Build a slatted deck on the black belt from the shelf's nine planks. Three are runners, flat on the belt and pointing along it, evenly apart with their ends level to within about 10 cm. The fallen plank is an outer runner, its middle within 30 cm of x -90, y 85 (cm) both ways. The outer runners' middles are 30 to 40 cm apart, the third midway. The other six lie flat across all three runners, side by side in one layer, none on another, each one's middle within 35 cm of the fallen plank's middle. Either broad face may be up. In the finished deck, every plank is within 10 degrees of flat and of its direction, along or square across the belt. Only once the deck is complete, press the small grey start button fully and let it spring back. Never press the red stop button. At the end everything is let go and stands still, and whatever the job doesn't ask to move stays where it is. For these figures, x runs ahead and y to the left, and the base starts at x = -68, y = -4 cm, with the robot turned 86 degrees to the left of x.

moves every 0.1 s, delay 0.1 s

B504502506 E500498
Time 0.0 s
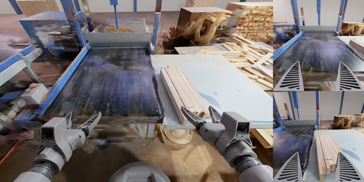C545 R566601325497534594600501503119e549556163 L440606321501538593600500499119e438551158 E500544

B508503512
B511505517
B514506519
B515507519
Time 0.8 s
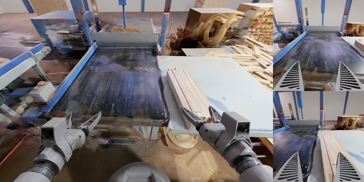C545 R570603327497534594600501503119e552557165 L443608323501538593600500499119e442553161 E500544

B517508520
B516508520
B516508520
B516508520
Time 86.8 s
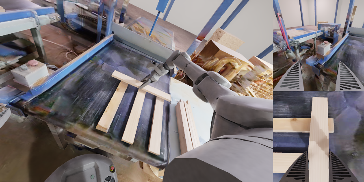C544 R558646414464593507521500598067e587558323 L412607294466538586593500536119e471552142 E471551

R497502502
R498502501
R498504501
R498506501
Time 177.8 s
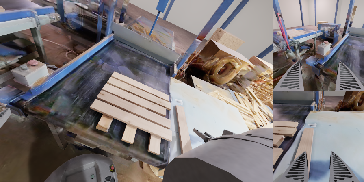C544 R656635326511565575599499486084e592564199 L412607294466538586593500536119e471552142 E471551

R477512502493500502526
R470516502490500502509
R468516502490499501500
R472514502491499501500
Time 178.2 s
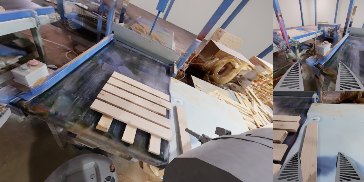C544 R647640326510573567599500485118e594564200 L412607294466538586593500536119e471552142 E471551

R478512503493499501500
R486512504497499500500
R492512504
R498510504500500500500
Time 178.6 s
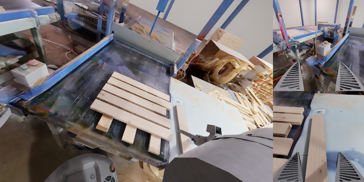C544 R640646325509579561599500487118e596565202 L412607294466538586593500536119e471552142 E471551

R500509503
R499507503
R499505504
R500505504
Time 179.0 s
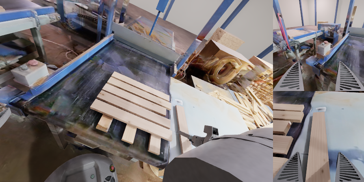C544 R639649325508579560599500487118e595566202 L412607294466538586593500536119e471552142 E471551

R501506503
R501505503
R500504504
R499502504
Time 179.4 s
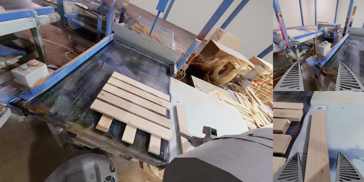C544 R639651325509579560599500486118e595566202 L412607294466538586593500536119e471552142 E471551

R499500504
R500500503
R500500503
R500500503
R499500503
R499500503
hold
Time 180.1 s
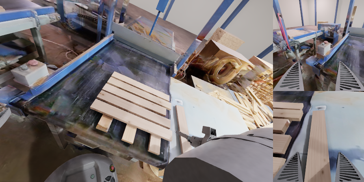C544 R639652326509579561599500486118e595567203 L412607294466538586593500536119e471552142 E471551

hold
hold
hold
R500499500500500500460
R500499500500500500460
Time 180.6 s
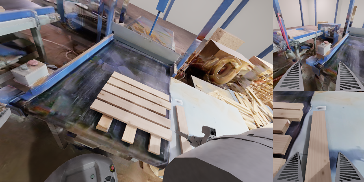C544 R639652326509579561599500486109e595567203 L412607294466538586593500536119e471552142 E471551

R500500500500500500460
R500500500500500500460
R500500500499500500460
R500500500499500500460
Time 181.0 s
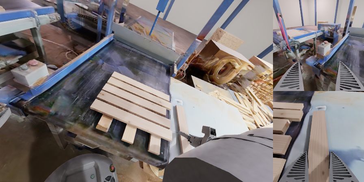C544 R639652326509579561599500486069e595567203 L412607294466538586593500536119e471552142 E471551

R500500500500500500460
R500490500
R500480500
R500466499
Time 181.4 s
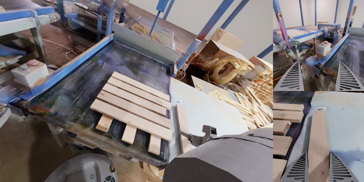C544 R639649327508579561599500486069e595567203 L412607294466538586593500536119e471552142 E471551

R501458497
R500459496
R500464495
R500481496
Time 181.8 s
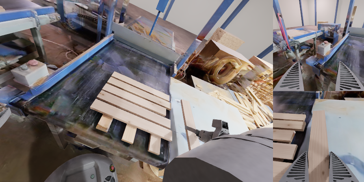C544 R639632327508579561599500486069e598563202 L412607294466538586593500536119e471552142 E471551

R500496497
hold
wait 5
R493500499500497500490
R486500499500495500490
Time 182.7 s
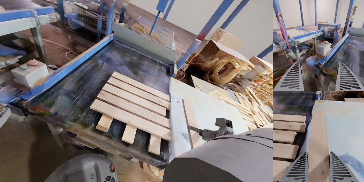C544 R639629326508579560599499487069e599561201 L412607294466538586593500536119e471552142 E471551

R474501498500490500490
R467501498500487500490
R464501496500486500490
R464501496500486500490
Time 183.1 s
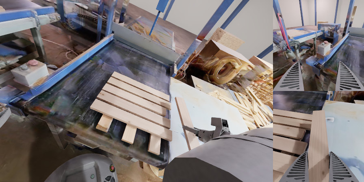C544 R628629326500579561600499502069e599556198 L412607294466538586593500536119e471552142 E471551

R463501496500485501490
R463500496500485501490
R463500496499485500490
R462501497499485500490
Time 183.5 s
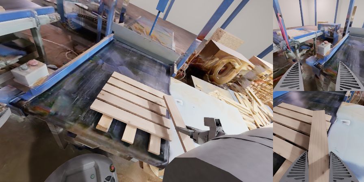C544 R614629324487579560598500522069e600549195 L412607294466538586593500536119e471552142 E471551

R461501497500485500490
R461500497500485500490
R462500497500485500490
R461501496500485500490
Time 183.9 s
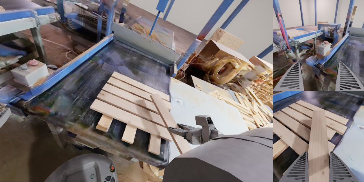C544 R599629323475579555591499542069e602544196 L412607294466538586593500536119e471552142 E471551

R461501496500485501490
R461500496500484501490
R461500496500484500490
R460500496500485500490
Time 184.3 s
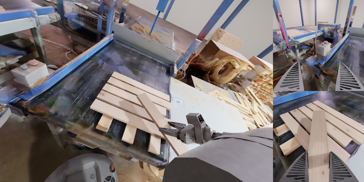C544 R584629321464579549580499560069e606542198 L412607294466538586593500536119e471552142 E471551

R460500496500485501490
R461501496500484501490
R461501496500484500490
R460500496499484500490
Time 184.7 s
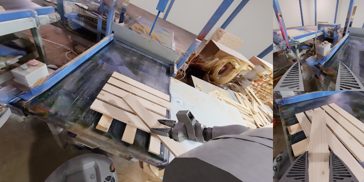C544 R569629320455579541566499575069e612541203 L412607294466538586593500536119e471552142 E471551

R460500495499484501490
R461500497500485500490
R460499497501485500490
R460499497500484501490
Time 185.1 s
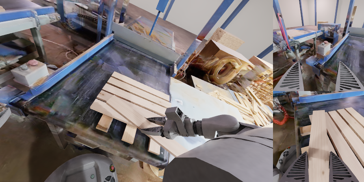C544 R554629318447580530548500587069e619542213 L412607294466538586593500536119e471552142 E471551

R461501497500484501490
R462503498500485500490
R469513498500488500490
R476522499500490500490
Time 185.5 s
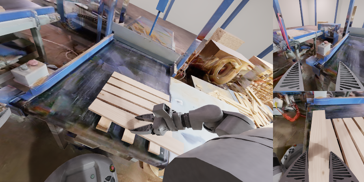C544 R539631316442579517529501596069e624546226 L412607294466538586593500536119e471552142 E471551

R488515503501495500490
R495514504
R499520503
R500519503
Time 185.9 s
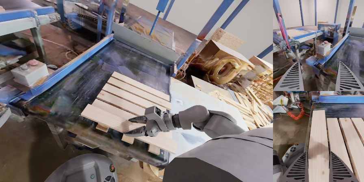C544 R534639315441580514523501597069e626548232 L412607294466538586593500536119e471552142 E471551

R500511504
R499509503
R499510502
R500509503
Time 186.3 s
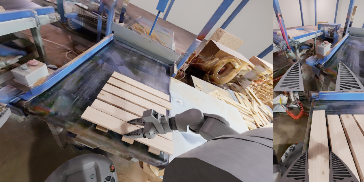C544 R534644315441580514523501597069e626549234 L412607294466538586593500536119e471552142 E471551

R500508503
R499506503
R499505502
R499505502
